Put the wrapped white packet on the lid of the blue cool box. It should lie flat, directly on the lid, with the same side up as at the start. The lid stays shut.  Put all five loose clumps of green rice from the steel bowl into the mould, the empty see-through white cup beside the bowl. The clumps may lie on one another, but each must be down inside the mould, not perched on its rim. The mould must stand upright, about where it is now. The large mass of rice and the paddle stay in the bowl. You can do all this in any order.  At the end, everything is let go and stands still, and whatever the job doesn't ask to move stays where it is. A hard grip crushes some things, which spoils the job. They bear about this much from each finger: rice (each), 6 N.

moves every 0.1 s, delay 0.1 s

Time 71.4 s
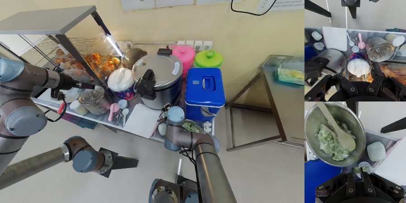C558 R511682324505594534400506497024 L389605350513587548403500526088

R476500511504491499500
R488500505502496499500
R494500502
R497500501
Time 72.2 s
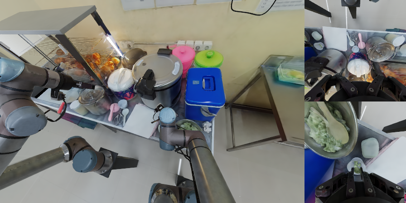C558 R505682327504593537401508490024 L389605350513587548403500526088

hold
R501506502499500501500
R502511505498500501500
R502516507497500502500
R502518509497500502500
R502520509497500502500
R502521509497500502500
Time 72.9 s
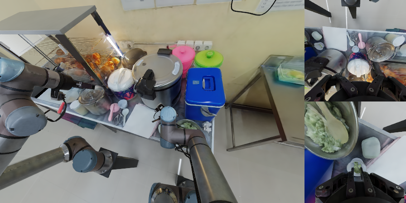C558 R506686328502594535401506490024 L389605350513587548403500526088

R502521509497500502500
R501522509497500502500
R501522509496500502500
R501522509496500502500
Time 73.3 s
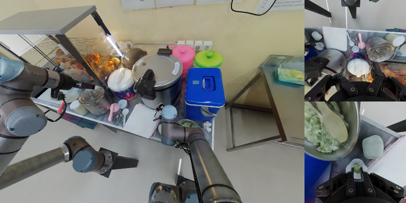C558 R506691330501595533401504490024 L389605350513587548403500526088

R501522508497500502500
R500522508497500502500
R500520507
R500518506
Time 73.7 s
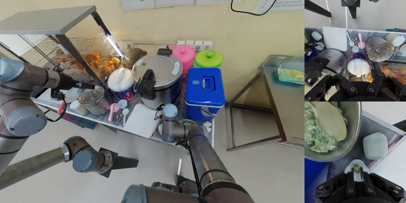C558 R506696332499595530401502490024 L389605350513587548403500526088

R500515505
R500512504
R500508503500500500506
R500506502500500500506
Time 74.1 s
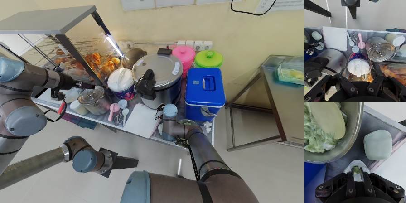C558 R506700334499596529401502490024 L389605350513587548403500526088

R500503501500500500506
R500502501500500500506
hold
R500500500
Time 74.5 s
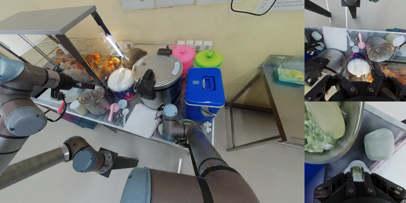C558 R506700334499596529401502490029 L389605350513587548403500526088

R500498499
R500495498
R500490497
R500485495
R500482494501500500506
R500480494502500499506
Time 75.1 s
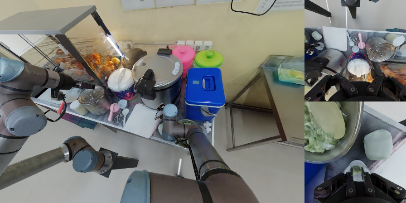C558 R506698333499596529401502490029 L389605350513587548403500526088

R500479493503500499506
R500480492503500498506
R500480491503500498540
R499480491503499498540
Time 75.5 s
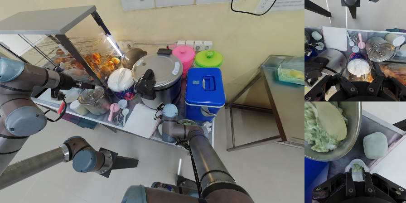C558 R506694332500595531401503490035 L389605350513587548403500526088

R499480490503500498540
R499480490503500498540
R499480490503500498539
R499480490503500498524
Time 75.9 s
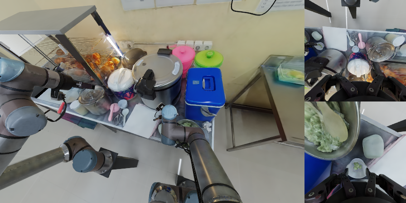C558 R506688330502594534401505490075 L389605350513587548403500526088

R498480489503500498512
R498480489503500498512
R498485491
R499490493
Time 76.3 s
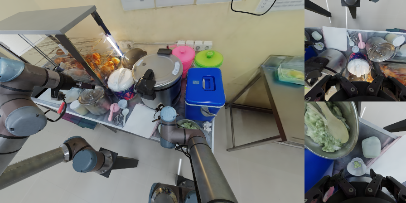C558 R506684328503593536401507490087 L389605350513587548403500526088

R499494496
R499497497
R500499498
hold
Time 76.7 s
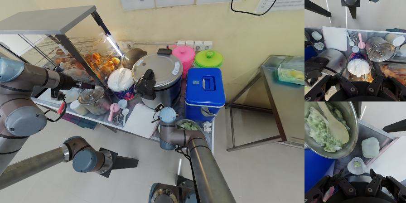C558 R505682327504593537401508490087 L389605350513587548403500526088

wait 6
R496502497497498500500
R487506489491495499500
R475510477483491497500
R465511464476486494500
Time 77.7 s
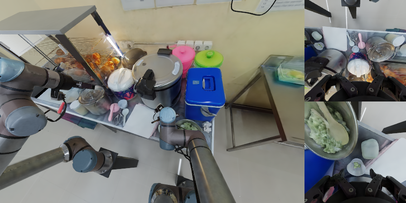C558 R504683325503594533401508488087 L389605350513587548403500526088

R460510453471483492500
R461507449471482492500
R469503455476485493500
R479500468483489495500
